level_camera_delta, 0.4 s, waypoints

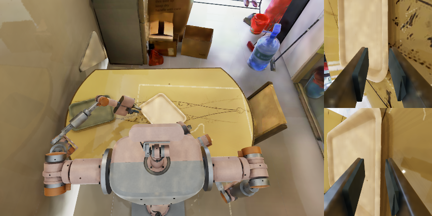R 143 1199 584, -17 69 70, 47 68 -56, 22. L -146 1196 711, 76 64 12, -54 72 -43, 22. Camera 1250, 1 85 52, 100 -2 0

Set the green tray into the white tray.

R544474532496482506526 L499500500500499501499
